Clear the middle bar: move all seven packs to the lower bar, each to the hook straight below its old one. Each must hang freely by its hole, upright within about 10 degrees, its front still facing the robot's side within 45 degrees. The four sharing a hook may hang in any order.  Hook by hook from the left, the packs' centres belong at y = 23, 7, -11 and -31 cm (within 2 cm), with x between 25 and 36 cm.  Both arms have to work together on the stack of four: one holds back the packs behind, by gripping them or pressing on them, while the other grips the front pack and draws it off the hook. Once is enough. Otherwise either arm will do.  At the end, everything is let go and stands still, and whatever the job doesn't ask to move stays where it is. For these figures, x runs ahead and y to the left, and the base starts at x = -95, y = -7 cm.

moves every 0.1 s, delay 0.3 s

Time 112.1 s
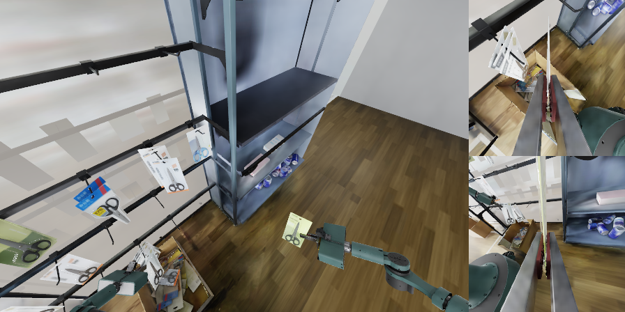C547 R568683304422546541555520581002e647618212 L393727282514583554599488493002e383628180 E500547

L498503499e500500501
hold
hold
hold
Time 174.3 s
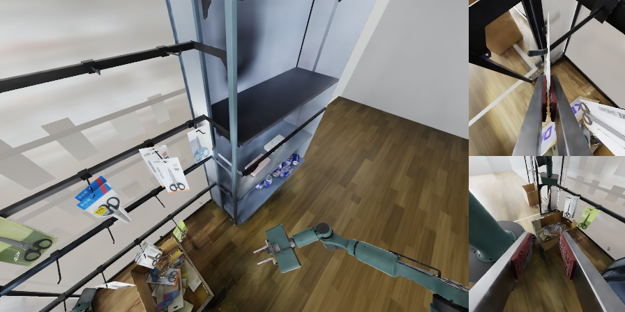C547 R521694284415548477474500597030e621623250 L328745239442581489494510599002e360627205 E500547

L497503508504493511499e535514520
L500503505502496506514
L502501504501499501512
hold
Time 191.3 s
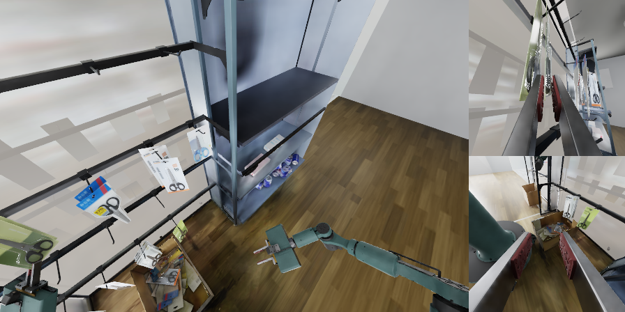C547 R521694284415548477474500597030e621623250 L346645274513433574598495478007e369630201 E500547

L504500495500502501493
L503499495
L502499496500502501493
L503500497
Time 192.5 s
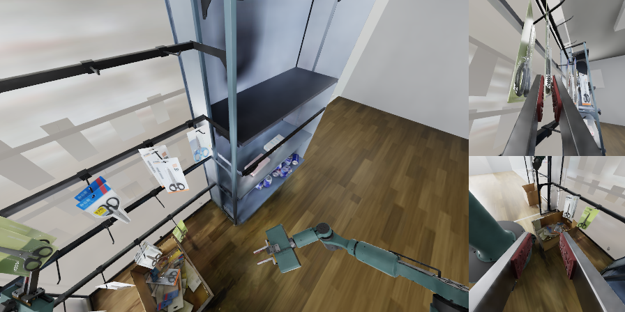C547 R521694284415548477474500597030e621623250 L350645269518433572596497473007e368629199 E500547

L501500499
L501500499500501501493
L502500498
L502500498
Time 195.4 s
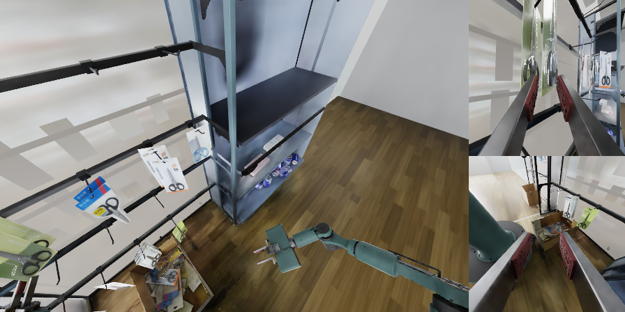C547 R521694284415548477474500597030e621623250 L350646264499461592600499500020e383618165 E500547

L505503489494497500500
L507503488497498499500
L508504488497498499500
L508503488497498500500
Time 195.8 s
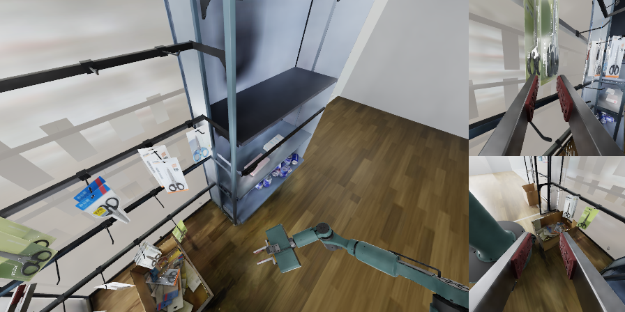C547 R521694284415548477474500597030e621623250 L351647260491476597600499509020e391610154 E500547

L508503489497499500500
L507503490497499499500
L508504491497498499500
L509506491496497499500
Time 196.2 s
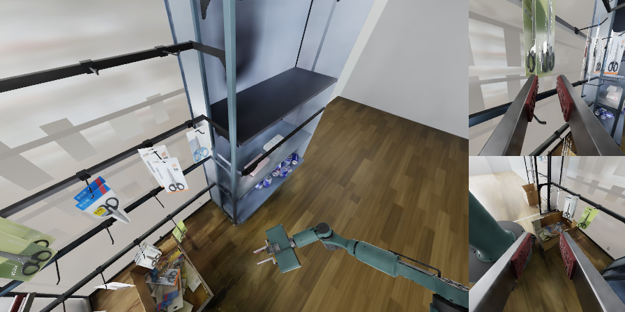C547 R521694284415548477474500597030e621623250 L353648255489479597599500511020e395607151 E500547

L509506491495497499500
L509506490496497499500
L508506490496497499500
L508506491496497499500
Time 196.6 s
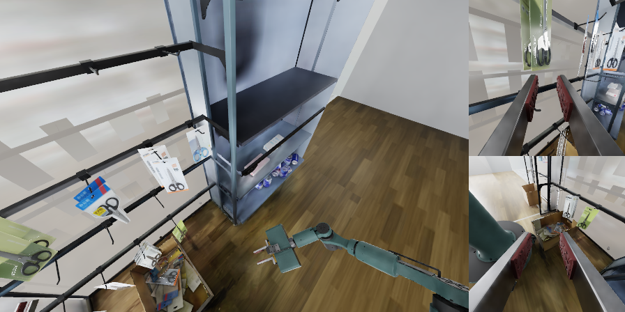C547 R521694284415548477474500597030e621623250 L357650251485485598599499515020e401603148 E500547

L505504495
L506504495497499499500
L508506493495498499500
L509507491495497499500
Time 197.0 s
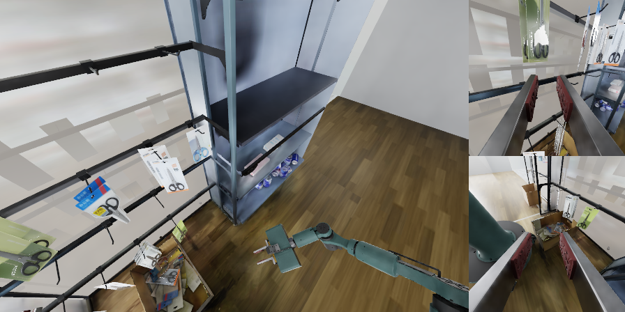C547 R521694284415548477474500597030e621623250 L361653247481491598598498519020e406600146 E500547

L509507492496496499500
L509508492495496499500
L510508492495497498500
L506504495497498499500
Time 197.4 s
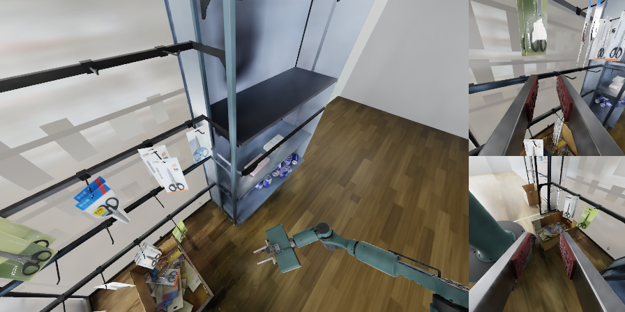C547 R521694284415548477474500597030e621623250 L364655244478497597597498522020e411597145 E500547

L505504495497498499500
L508506493496497499500
L510507491496497499500
L509507491496497499500
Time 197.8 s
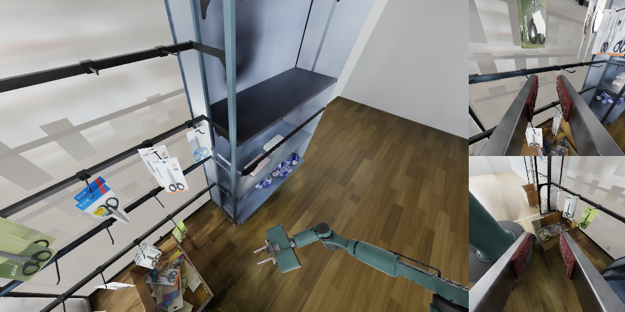C547 R521694284415548477474500597030e621623250 L367658242474503596596498526020e417594144 E500547

L508506493496497499500
L508506494496497498500
L506505494496497499500
L505504494497498499500
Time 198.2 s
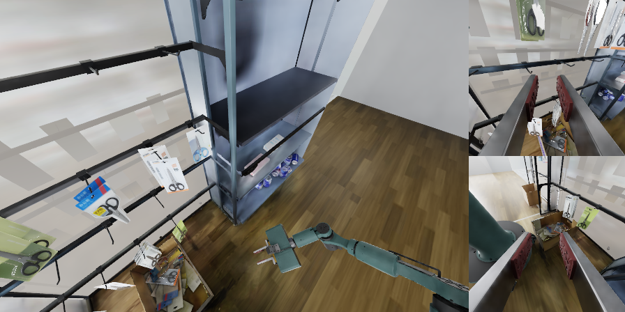C547 R521694284415548477474500597030e621623250 L371661238470509595595498531020e423591144 E500547

L506504495497498499500
L505504496497498500500
L504504496
L504503496498499499500
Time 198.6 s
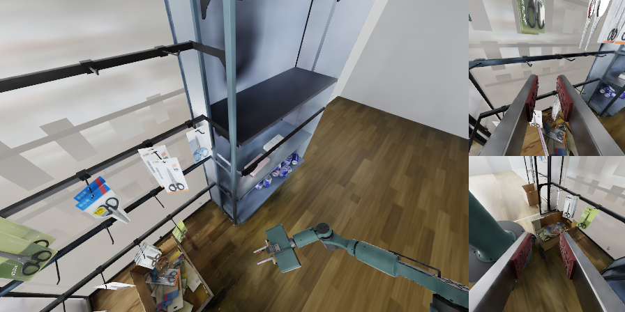C547 R521694284415548477474500597030e621623250 L374663236467515593594498534020e427589144 E500547

L504503497
L503502497498498499500
L503502497
L503502497
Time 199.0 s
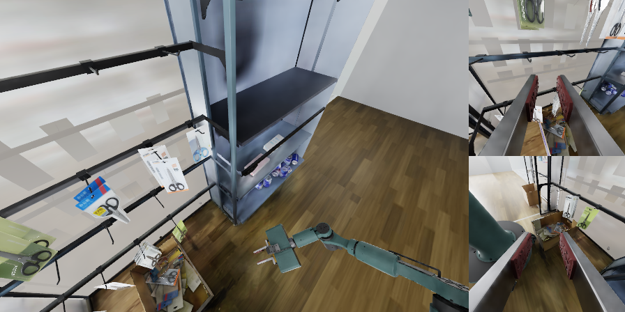C547 R521694284415548477474500597030e621623250 L375664235465518592593499536020e430588144 E500547

L503502498499499500500
L502502499
L502502498499499500500
L502501499
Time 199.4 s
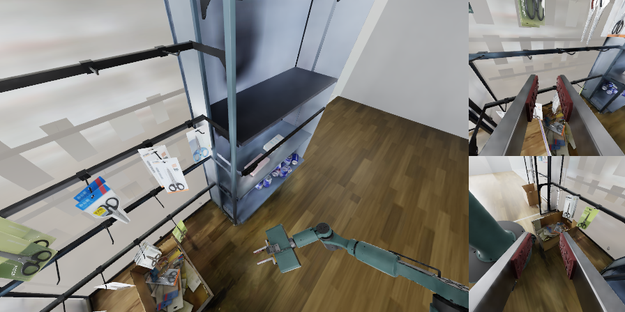C547 R521694284415548477474500597030e621623250 L376665233464520591593499537020e432587145 E500547

L502501499499500499500
L501501499
L501501498499499500500
L502501498
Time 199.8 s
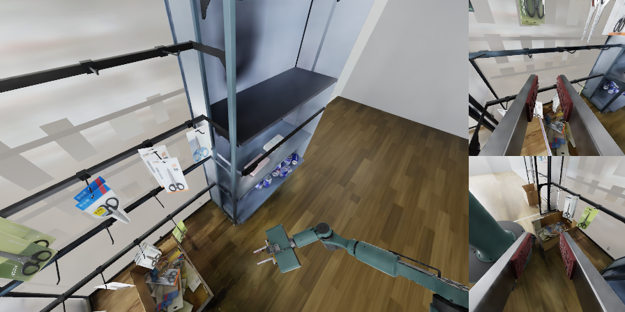C547 R521694284415548477474500597030e621623250 L378665233462521590592499539020e434586145 E500547

L502502498499499500500
L501502499
L502501499499500500500
L502501499
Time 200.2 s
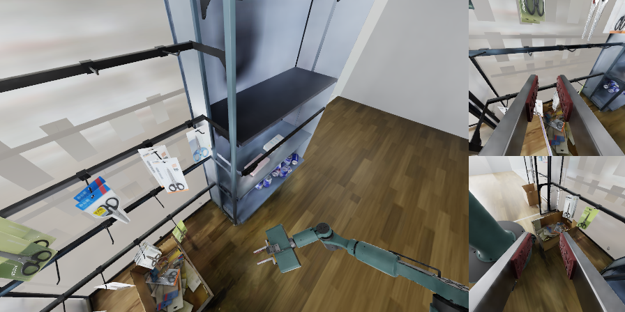C547 R521694284415548477474500597030e621623250 L378666232462522590592499539020e434585145 E500547

L502501499499499499500
L501501499
hold
hold
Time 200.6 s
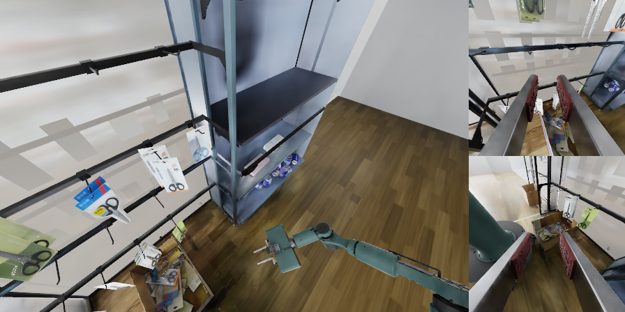C547 R521694284415548477474500597030e621623250 L379666232461523589592500540020e435585146 E500547

hold
hold
hold
hold
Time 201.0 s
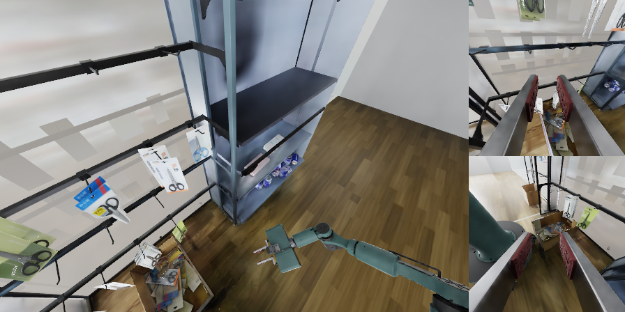C547 R521694284415548477474500597030e621623250 L379667231461524589591499540020e436585146 E500547

hold
hold
hold
hold
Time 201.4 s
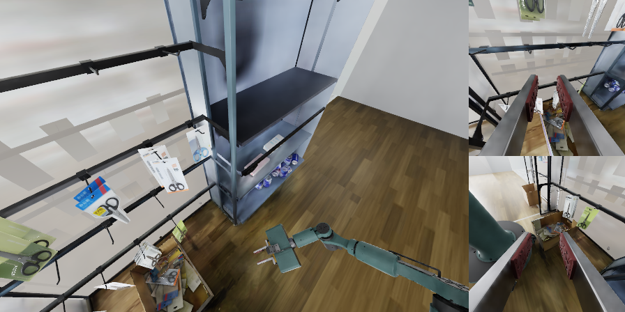C547 R521694284415548477474500597030e621623250 L379667231461524589591499540020e436585146 E500547

hold
hold
hold
hold
